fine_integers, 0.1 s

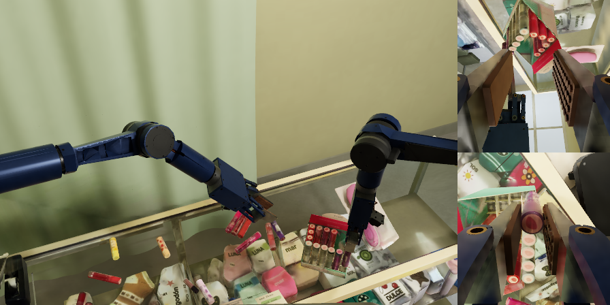R 484 -251 134, -2 1 -100, -94 35 2, 16. L 515 -56 217, 13 -65 -74, 99 14 6, 29. Camera -120 30 936, 76 0 -65, -1 -100 -2
48364,-25060,13365,17912,-25712,-309,1571,51519,-5622,21734,16599,18655,-5731,2925

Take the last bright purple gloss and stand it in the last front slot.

48471,-25014,13169,17913,-25712,-311,928,51525,-5622,21735,16598,18654,-5730,3010
